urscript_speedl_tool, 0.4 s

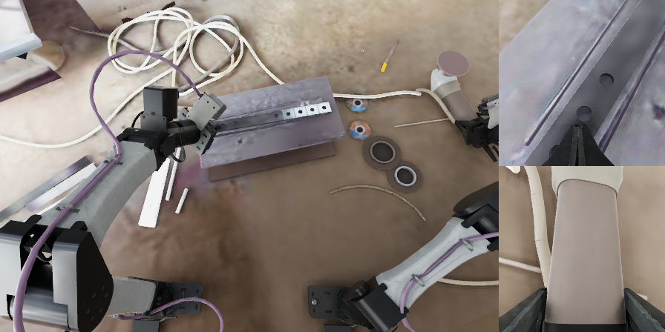R 616 704 369, -15 63 76, 92 -19 34, 50. L -109 606 308, 50 72 48, 70 -1 -72, 0. Camera 732, -3 95 32, 100 3 0

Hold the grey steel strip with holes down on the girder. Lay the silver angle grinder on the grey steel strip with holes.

speedl(in_tool([0.020, -0.001, -0.012, 0.04, -0.02, 0.07]), a=5) # right
rq_move(233) # right
speedl(in_tool([0.000, -0.001, -0.001, 0.00, 0.00, 0.00]), a=5) # left
rq_move(255) # left
